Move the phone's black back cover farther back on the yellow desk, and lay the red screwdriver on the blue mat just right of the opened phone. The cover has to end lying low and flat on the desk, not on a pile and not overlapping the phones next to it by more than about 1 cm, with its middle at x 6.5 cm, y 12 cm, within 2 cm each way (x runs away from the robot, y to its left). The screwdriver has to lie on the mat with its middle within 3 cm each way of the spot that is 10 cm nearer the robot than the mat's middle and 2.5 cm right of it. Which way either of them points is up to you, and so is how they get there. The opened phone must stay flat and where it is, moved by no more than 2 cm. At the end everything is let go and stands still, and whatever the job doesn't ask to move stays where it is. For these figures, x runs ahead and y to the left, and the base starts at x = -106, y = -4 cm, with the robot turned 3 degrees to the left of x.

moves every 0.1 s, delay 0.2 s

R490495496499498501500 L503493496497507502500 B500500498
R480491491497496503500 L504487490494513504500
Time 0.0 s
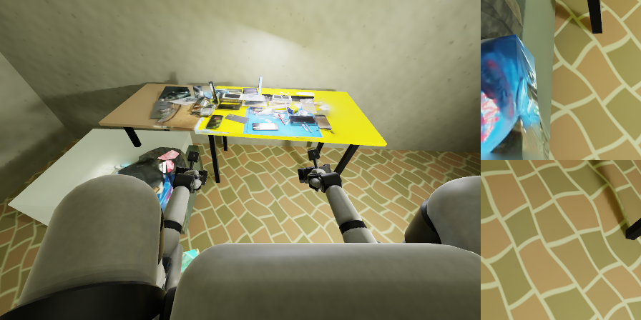C545 R586654384514564575597477501089e576602266 L444657382487567573598521498089e454601266

R474488490497495503500 L503484488492517505500
R475493487496495503500 L500486486491516505500
R475495486496495503500 L502487486491516505500
R475492487496495503500e495505491 L503481490493517505500
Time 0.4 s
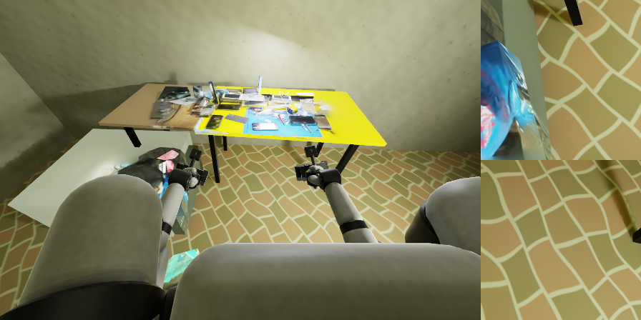C545 R580648383510566575597478506089e576602264 L448653379498573569595523478089e446599264

R475491487496495503500e494504492 L502480491493517505500
R474491487497496503500 L500482489493516506500
R472492488497495504500 L501482489493516505500
R473491488496495504500 L502482489492516505500
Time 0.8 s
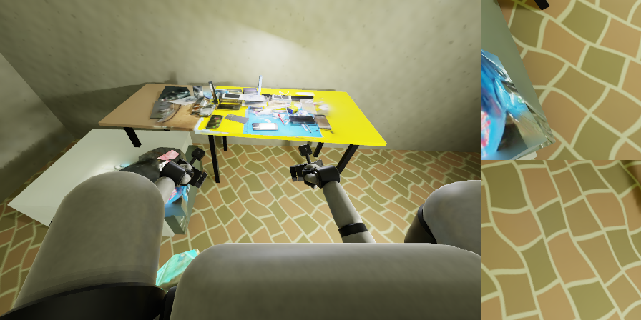C545 R571644378504569572597481513089e576603262 L451647374510580559585525453089e434590264

R474490488496495504500 L500481490492516506500
R473490488496495504500 L501480491493516506500
R474490488496495503500 L500480492494516506500
R473490488497495503500 L500480492494517506500
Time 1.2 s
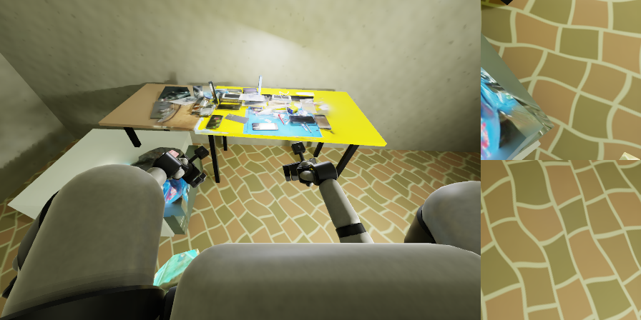C545 R561639375497572570597485519089e575604261 L454641368519587546570522431089e424579266

R474488489497495504500 L501479492494517505500
R475488489497496504500 L501478493494517505500
R474488489497496503500 L501479493494517506500
R472487490497495503500 L502479493494517506500
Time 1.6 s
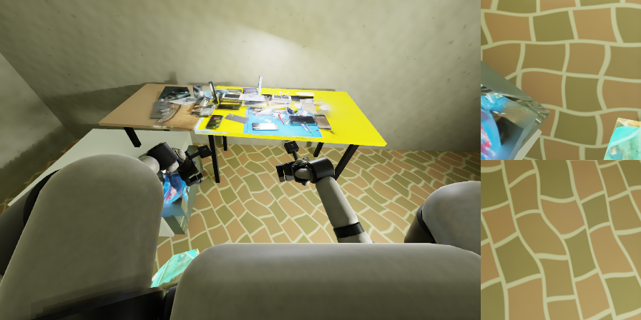C545 R552635370491575566596489526089e574604261 L456635363523592531550516415089e418567269

R474486491497495503500 L502478493495516505500
R476484492498496503500 L502478493495516505500
R477485492498496503500 L502481493495515505500
R480488493498496503500 L502484495495513504500
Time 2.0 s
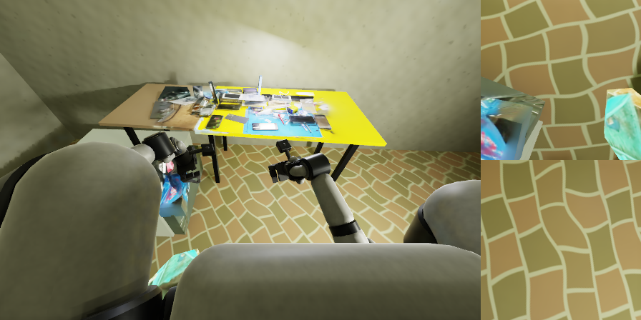C545 R542631366484577562594493532089e573604262 L458628359524596516527510404089e416557271

R484489495498497502500 L500487496497511503500
R489493497 L498492499499506502500
R490493497 L496495499498504503500
R492494496499499502500 L499495498498505502500
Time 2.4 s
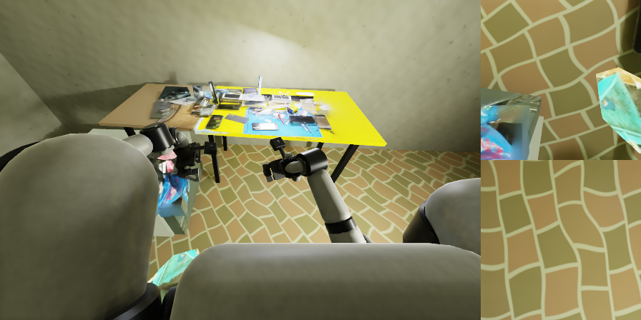C545 R535627364480578559593496537089e571604264 L461622356522597506509504400089e416552273

R490494496 L499493499499505502500
R491496497499498502500 L499493499499504502500
R490495497 L499494499499504502500
R491494497 L499494499499505502500
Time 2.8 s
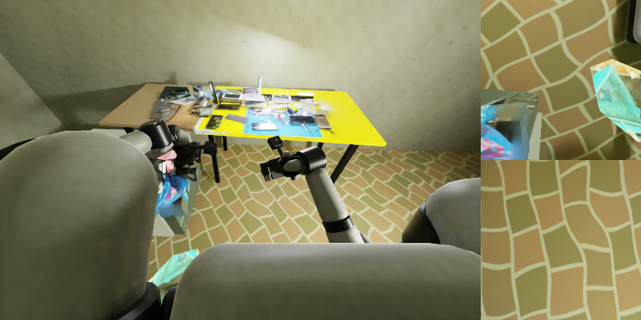C545 R532626363478579558593498538089e569604265 L461620354521598502503501400089e416550273

R491494496499498501500 L498495499499505502500
R495496498 L498497501
R497497499 L497498502
R497498499 L497500502
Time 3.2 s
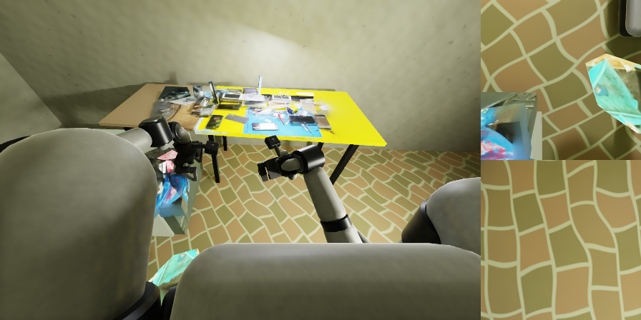C545 R530625362477579557592499539089e569604265 L462619353519598498496499400089e416549274

R498499499 L497500501
R498499499 L497499501
R497499499 L498499501
R498499499 L498499502
R498499499 L498500501
hold
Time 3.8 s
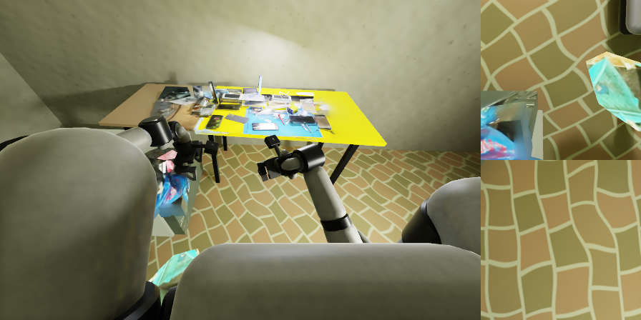C545 R530624362477579557592499540089e569603266 L461618354519598498496499400089e416549274

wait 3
B505500499
B510500497
B515501496
B518501496
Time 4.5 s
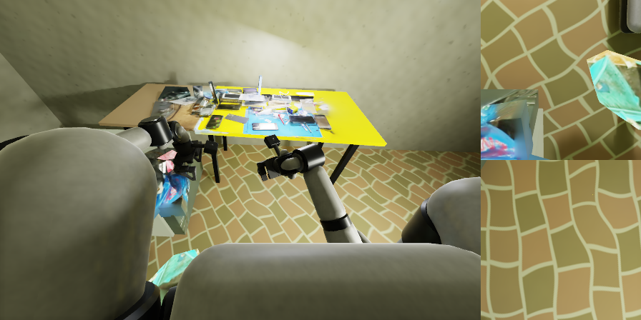C545 R529624362476579557592499540089e569603266 L461618354518598498496499400089e416549274

B519502496
B519502496
B519502495
B520502495
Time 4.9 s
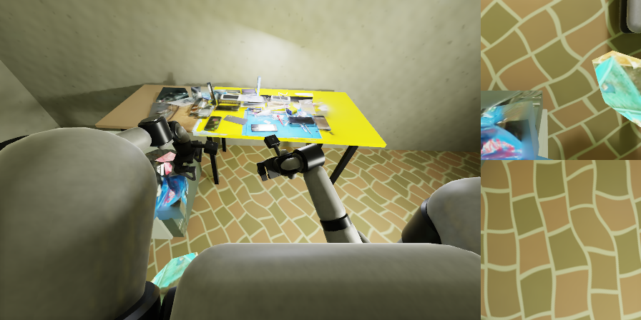C545 R528624363476579556592499540089e568603268 L460618355518598499496499400089e415549275

B520502495
B520502495
B520502496
B520502496
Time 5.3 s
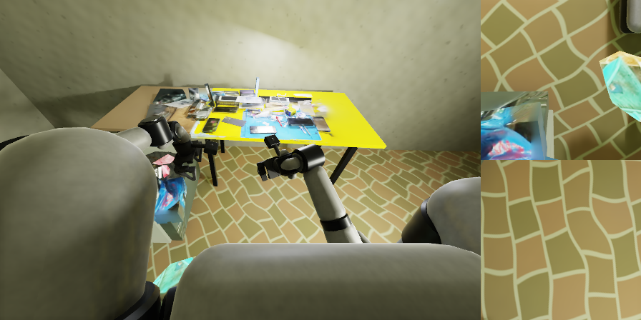C545 R531623363476579557592499540089e570603267 L463618355518598498496499400089e417548275

B519503496
B519503496
B519503495
B520502495
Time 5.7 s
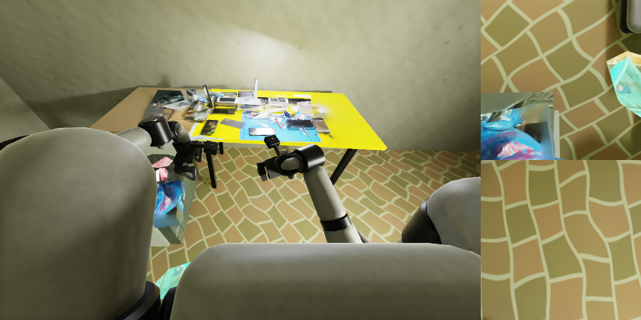C546 R529628363476579557592499540089e569608267 L461623355518598498496499400089e416553275

B520502495
B520502495
B520502496
B520502496
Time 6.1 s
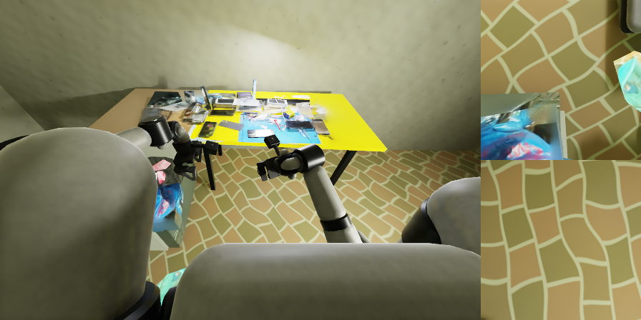C546 R529627362476579557592499540089e568606266 L461621354518598498496499400089e415551274

B520503496
B519503495
B519503495
B519502496
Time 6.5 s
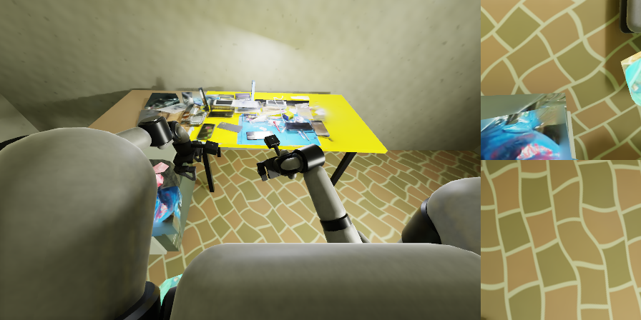C545 R526626364476579556591499541089e566605268 L457620355518598499496499400089e413550275

B520502496
B520502495
B520502495
B520502495
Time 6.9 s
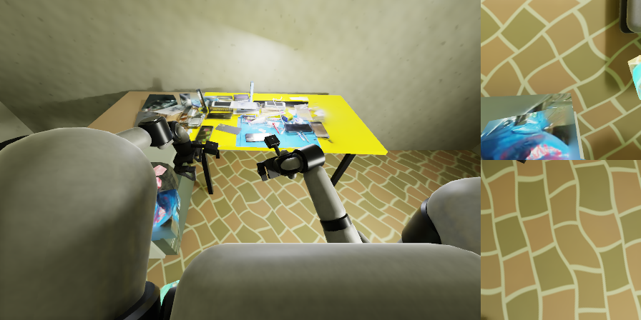C545 R527626363476579556591499540089e567606267 L459621355518598499496499400089e414551275

B520502496
B519502496
B519502496
B519502495
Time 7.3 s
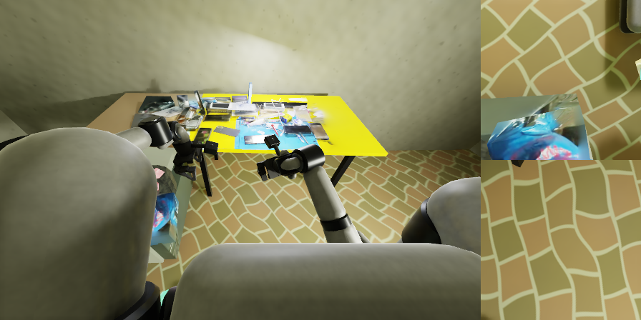C546 R527631362477579557592499539089e565610265 L459625355518598498494499400089e413555276

B520503495
B520503495
B520503495
B520502496
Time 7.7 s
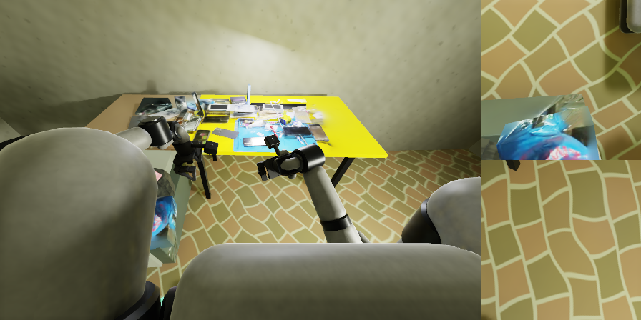C545 R526625365476579557592499540089e565604269 L457619357518598498496499400089e412549277

B519502496
B519502496
B519502496
B520502495
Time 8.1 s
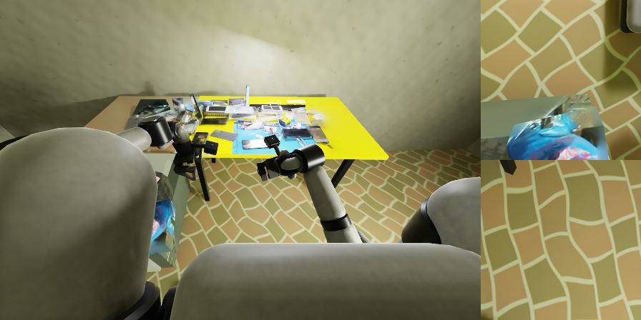C546 R530624362477579557592499539089e568604266 L461619355518598498495499400089e416549276

B520502495
B520502495
B520502496
B520502496
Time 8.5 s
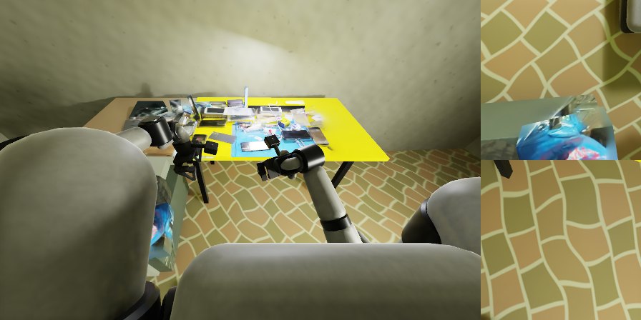C545 R525623362476579556591499541089e565603266 L457617353518598499497499400089e412548273

B520502496
B520501495
B519501495
B519501495
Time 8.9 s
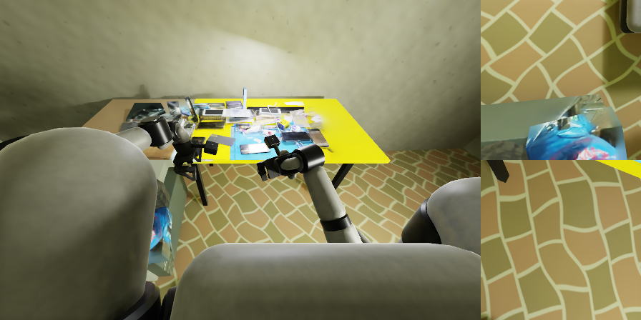C545 R529626364476579557592499540089e568605268 L461620356518598498495499400089e415551277

B519501495
B520501496
B520501496
B520501496
